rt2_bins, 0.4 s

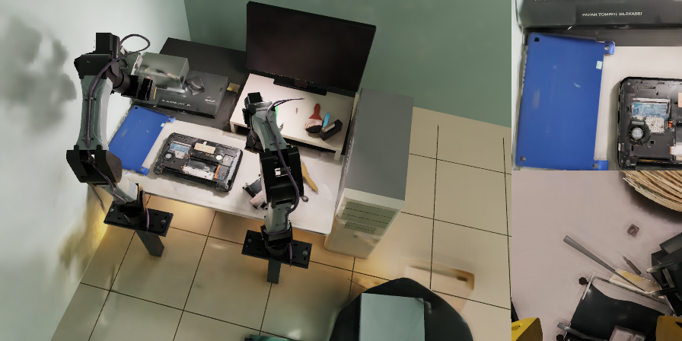R 263 -132 117, 12 -9 -99, -20 -98 6, 55. L 275 276 306, 47 -1 -88, 1 -100 1, 94. Camera -473 -274 1284, 49 12 -86, 23 -97 0

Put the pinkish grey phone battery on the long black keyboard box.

0 83 129 128 128 116 101 105 128 128 128 128 128 128 0
